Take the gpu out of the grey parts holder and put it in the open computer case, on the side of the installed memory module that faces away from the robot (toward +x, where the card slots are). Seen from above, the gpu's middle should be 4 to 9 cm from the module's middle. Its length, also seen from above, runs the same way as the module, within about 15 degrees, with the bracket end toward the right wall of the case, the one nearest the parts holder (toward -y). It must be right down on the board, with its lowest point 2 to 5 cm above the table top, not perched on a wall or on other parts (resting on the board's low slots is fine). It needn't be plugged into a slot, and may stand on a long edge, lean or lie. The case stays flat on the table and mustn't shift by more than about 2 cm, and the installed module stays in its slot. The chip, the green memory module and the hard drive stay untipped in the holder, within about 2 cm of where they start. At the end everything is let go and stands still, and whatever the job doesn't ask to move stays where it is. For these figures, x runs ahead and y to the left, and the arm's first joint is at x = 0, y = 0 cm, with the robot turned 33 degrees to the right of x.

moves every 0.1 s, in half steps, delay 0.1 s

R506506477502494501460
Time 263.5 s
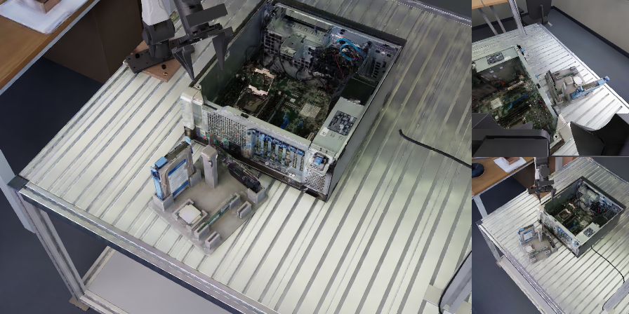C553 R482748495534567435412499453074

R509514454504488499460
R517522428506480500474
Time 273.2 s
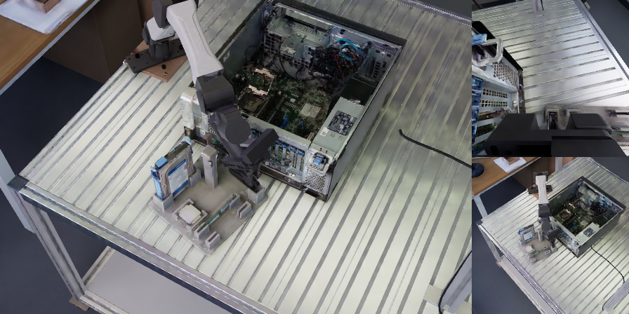C553 R509790447552576460434506425013

R499418496
R499434497
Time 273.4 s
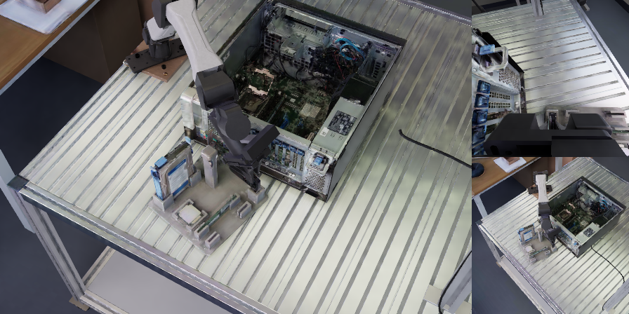C553 R510786447552575460434506425013

R497452501
R497464503
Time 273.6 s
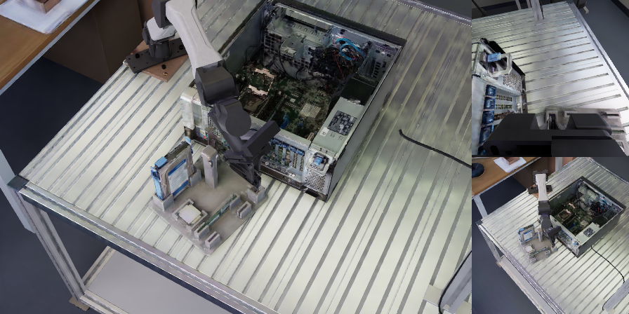C553 R510784446552575459434505425013

R497466501
R498464499
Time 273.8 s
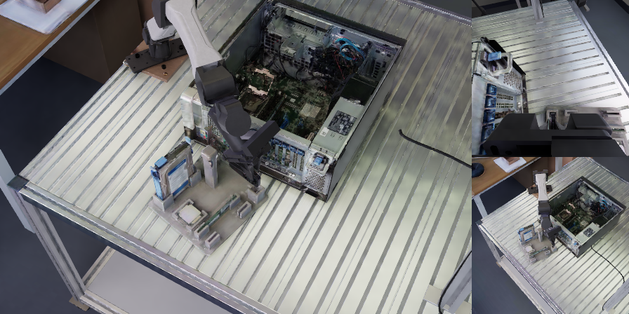C553 R510784447552576460434506425013

R499462497
R499462496
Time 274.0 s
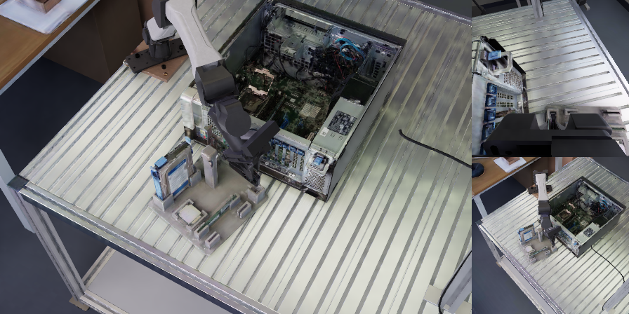C553 R509784447552576461434506425013

R502464494495498496490
R503470497
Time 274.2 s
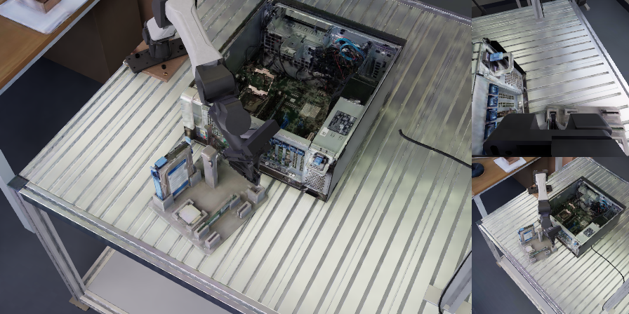C553 R509782447552576460434506425013

R502478501
R501488504
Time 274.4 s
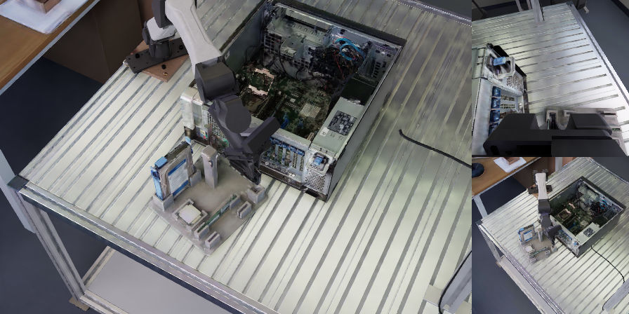C553 R510781446552575459434505425013

R501492504
R501494503
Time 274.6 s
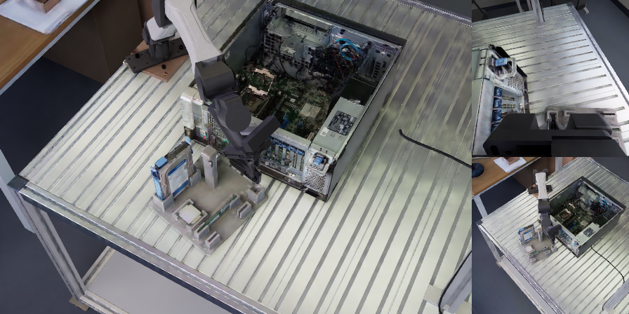C553 R510780446553575459434506425013

hold
hold
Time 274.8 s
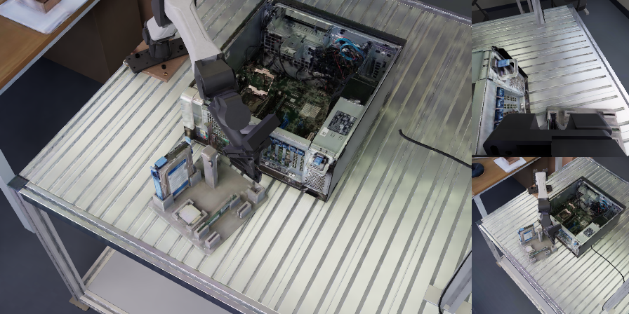C553 R510779447553574459434506425013

hold
hold
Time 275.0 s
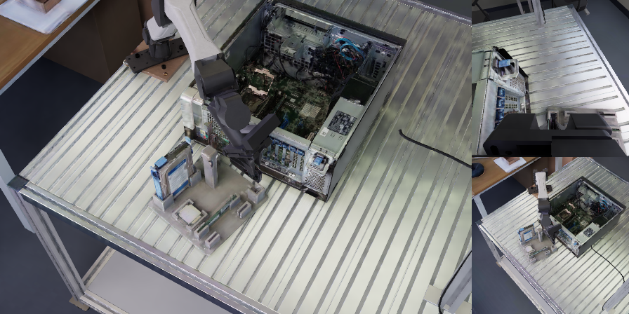C553 R510779447553574460435506424013

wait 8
R491478508499498502490
R483452513497496503490
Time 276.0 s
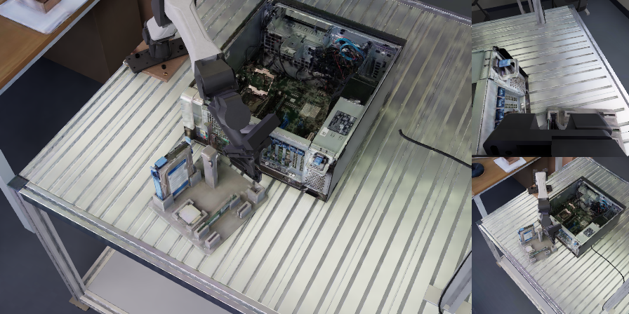C553 R510779447553574460435506424013

R472410522494492506490
R464370526489488507490
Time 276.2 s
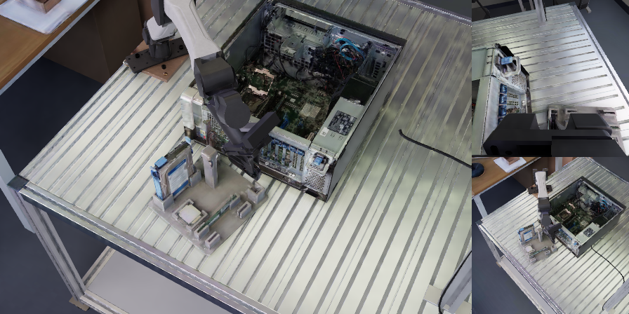C553 R509778449553576461436505423013

R458344526485486506490
R452342533485484508490
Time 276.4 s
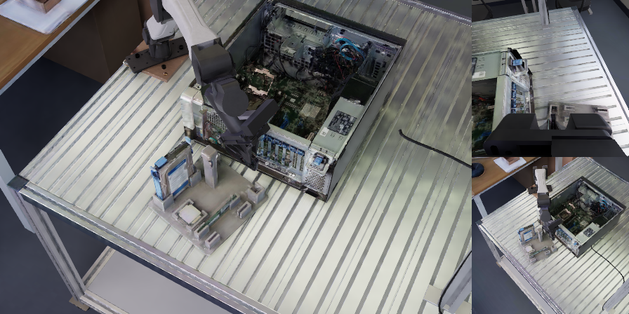C553 R507768450553575461438502421013

R464374553489478509490
R478410573496470511490
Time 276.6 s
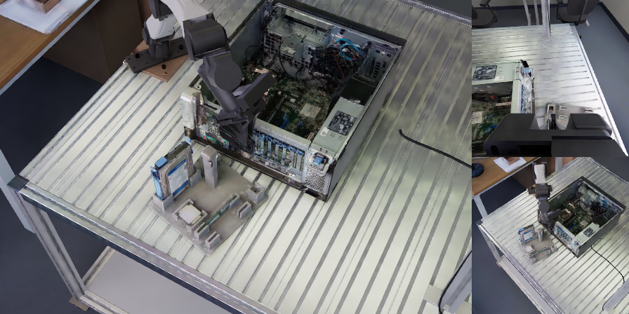C553 R505753451555572457442496419013

R503458589503460511490
R521482591503452509490
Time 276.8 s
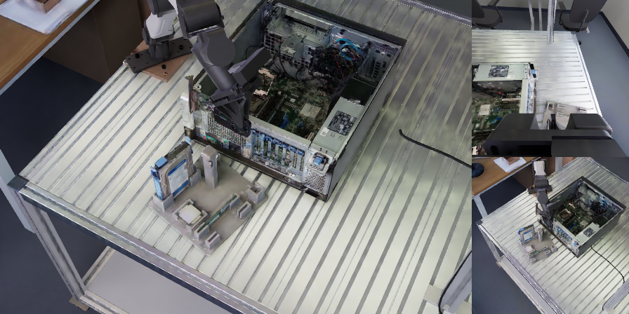C553 R503744456556571458447492416013

R541502593501448509490
R557510596500446506490
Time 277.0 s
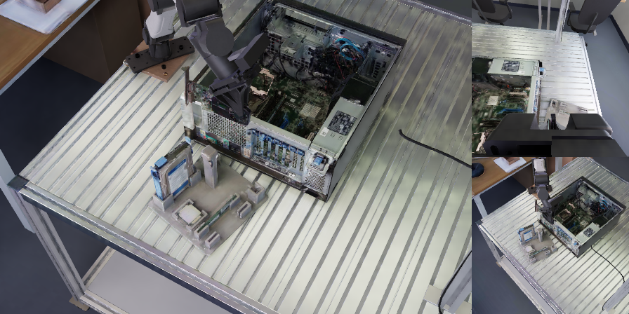C553 R503741462559572464456491411013

R549516575501458504490
R547516568499460502490
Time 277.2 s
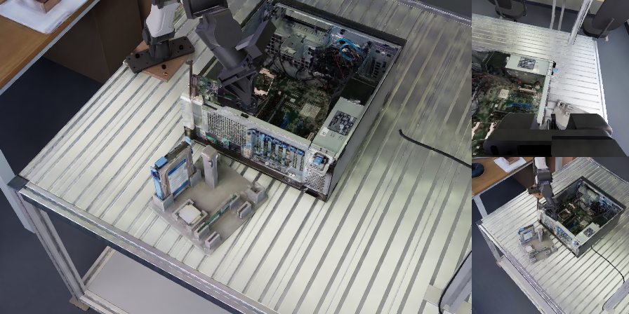C553 R508741470562573472469490406013

R547514564497460501490
R540512553497466501490
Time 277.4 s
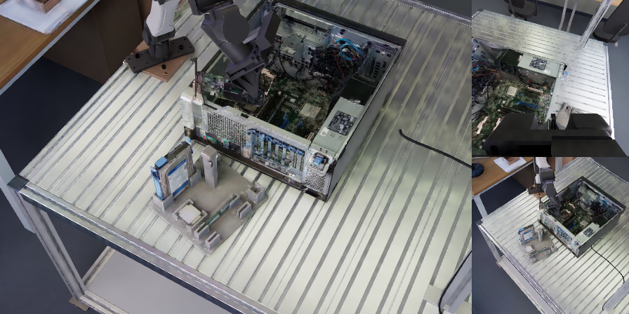C553 R511741475564573478478490403013

R548510560496462501490
R550512567496458501490
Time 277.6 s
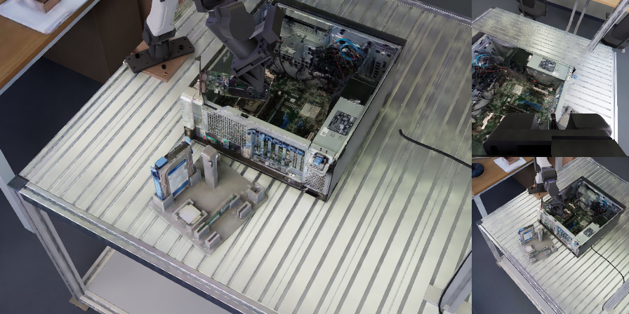C553 R514741479566573483487488402013

R540514557497464501490
R545514563497462501490
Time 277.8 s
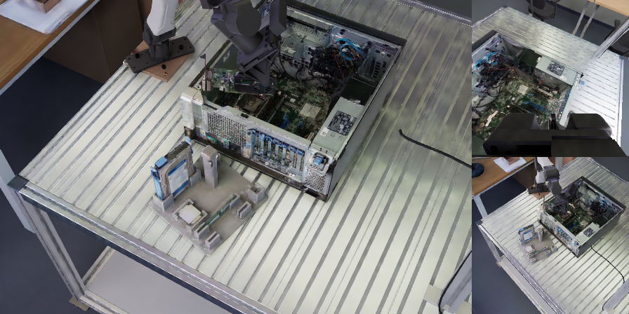C553 R517741484567573488496487401013

R547516568497460501490
R540518559499464502490
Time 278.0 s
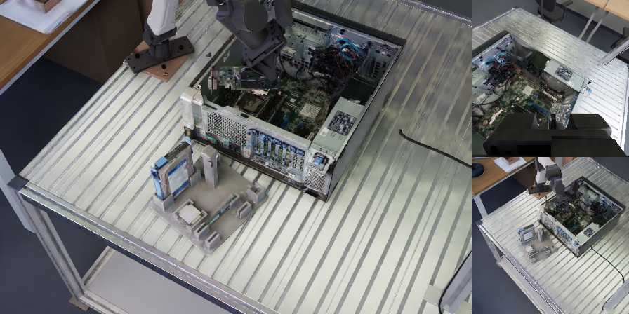C553 R521741488568573493505485401013

R543518567499462502490
R545518569497460501490
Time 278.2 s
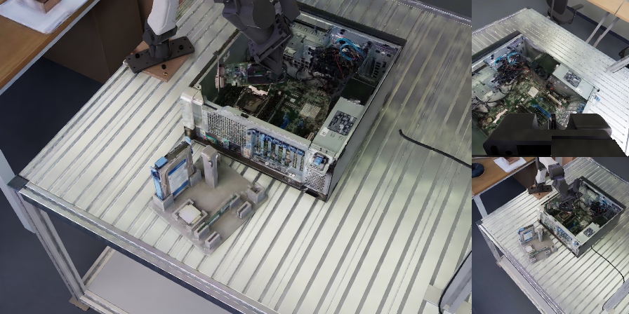C553 R524742493569572499515484402013

R536520558499466502490
R540524564499462502490
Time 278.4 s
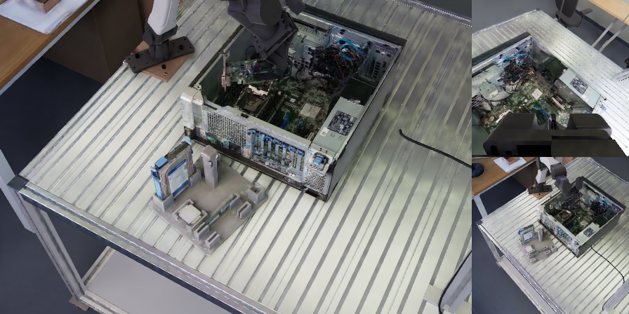C553 R527742498569572505524483404013

R543530567497458501490
R536530552499466504490
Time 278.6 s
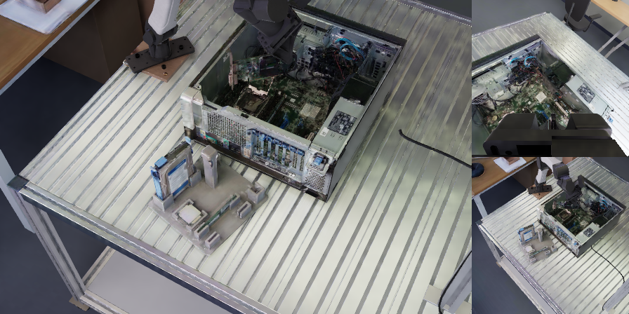C553 R530742503568572510533482407013

R539550548501462504490
R542568539503460505490
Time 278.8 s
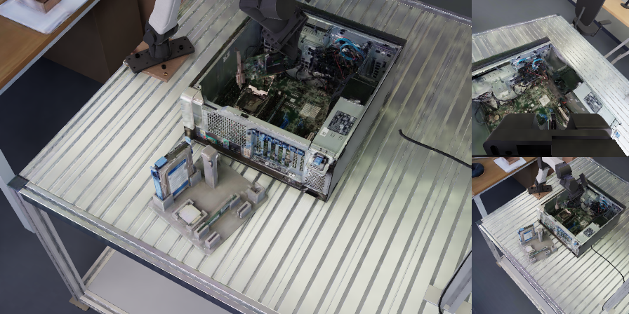C553 R533743507567572516541481411013

R536570526504466508490
R533598515509470511490
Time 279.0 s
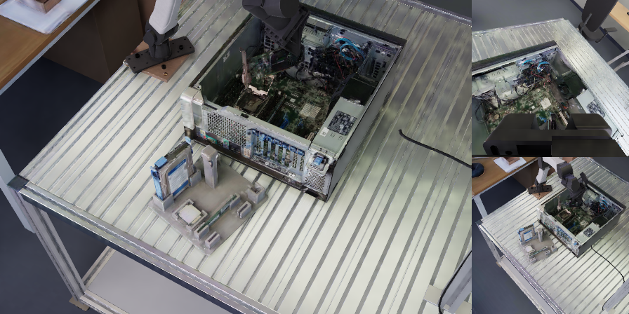C553 R535744510567572520549478415013

R531620502514472515490
R532634493515472518490
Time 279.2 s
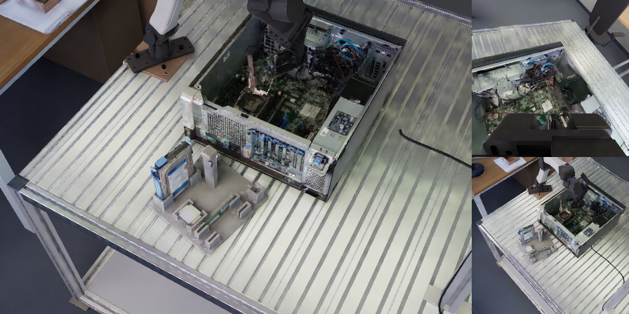C553 R537747511564572525555479419013

R525612495514478515490
R523606493513478513490
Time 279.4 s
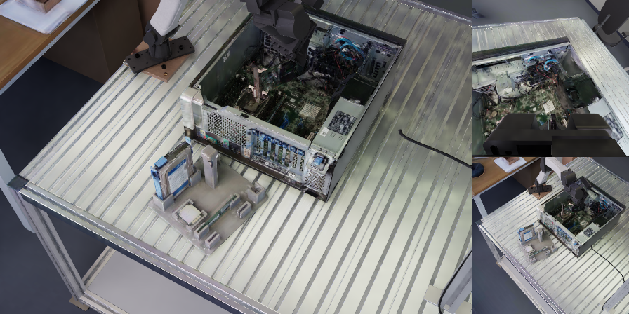C553 R539756511560574531560484422013

R524594491510478508490
R527596488508476507490
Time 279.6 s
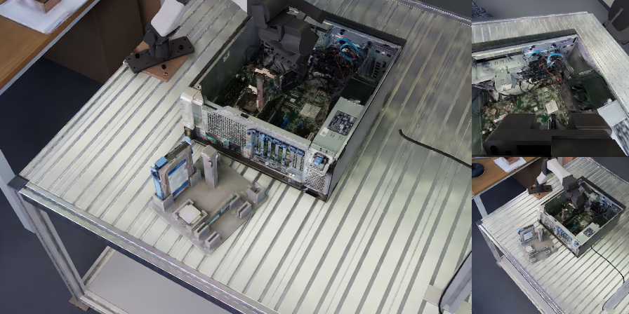C553 R540762511556575535565487425013

R521590488508480507490
R516588490510484508490
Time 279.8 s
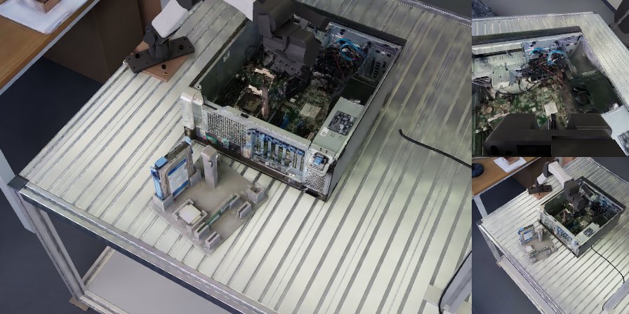C553 R542767510554575539569488428013

R513576492510486508490
R515568492508486507490
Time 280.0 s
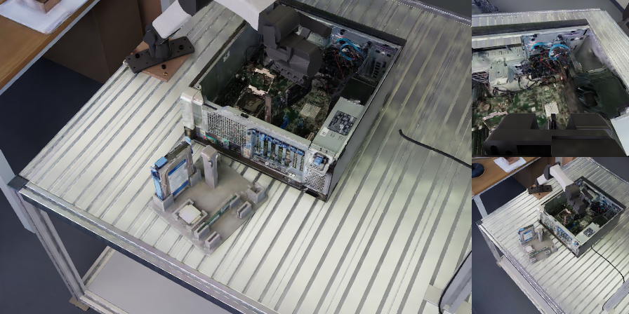C553 R543772509551575542572490431013

R515566494508488507490
R509566499508490507490
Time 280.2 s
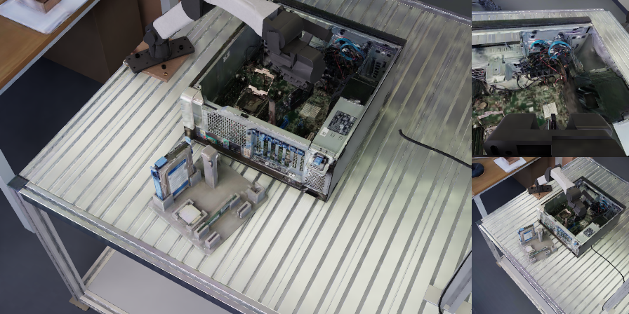C553 R544774508550575544574490433013

R504560499510492508490
R505558497508494507490
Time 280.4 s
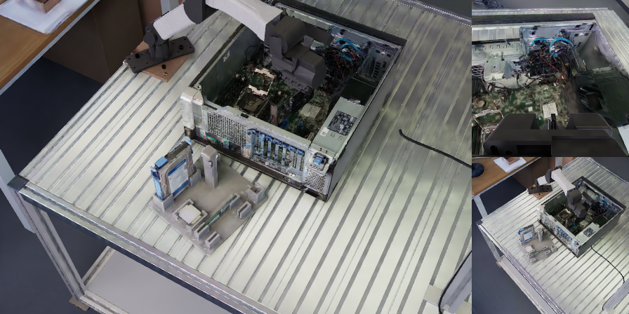C553 R545776508548575545575491435013

R508556496508494507490
R507556498508494507490
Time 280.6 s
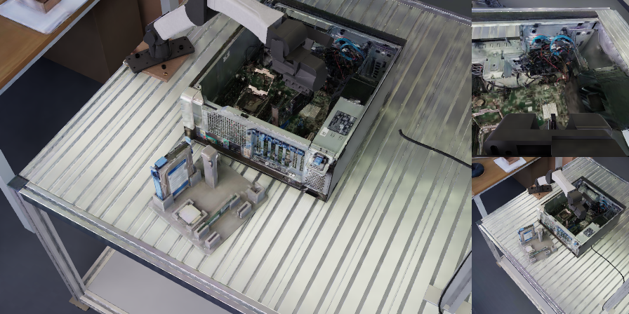C553 R545778508548575546576491436013

R507558498508494507490
R504552501510496508490
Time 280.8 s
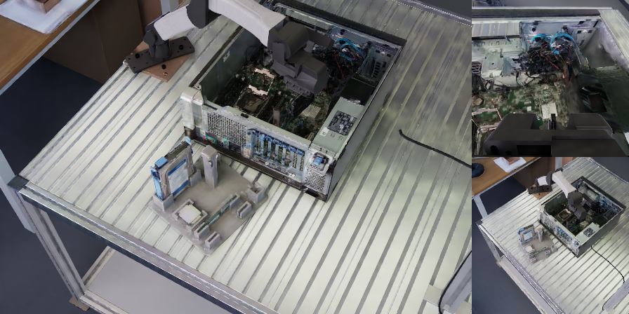C553 R546779508547575547577491437013

R502546501510498508490
R502542501508498507490
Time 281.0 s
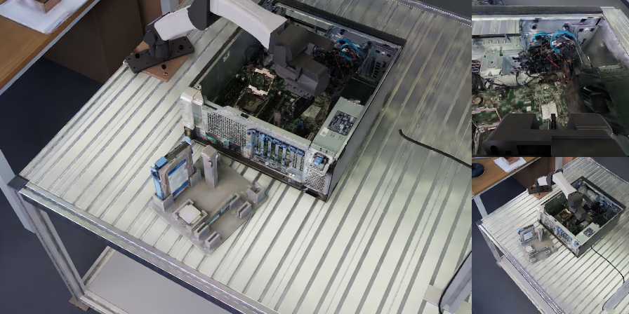C553 R546780508546575548578492438013

R501540503508498507490
R501540503508500507490
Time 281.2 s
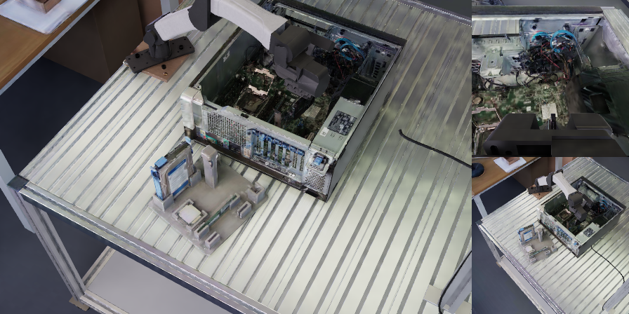C553 R546780508546575548578492438013

R502540501508500507490
R500538500506500506490
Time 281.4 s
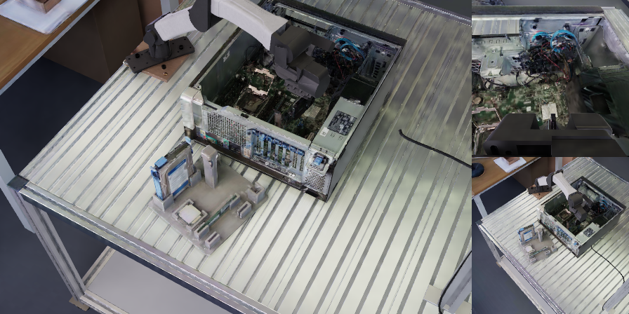C553 R546781508545574549578493438013

R499526502504500506490
R499510502
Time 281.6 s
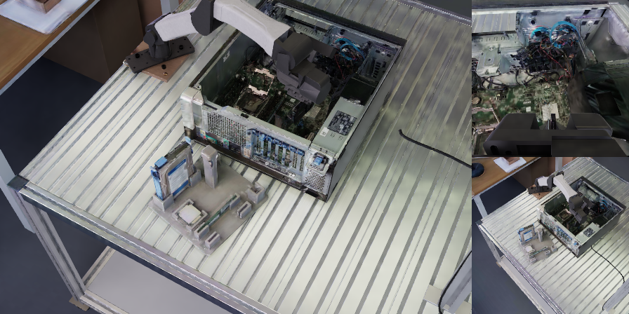C553 R546785508544574551579496438013

hold
R501496498
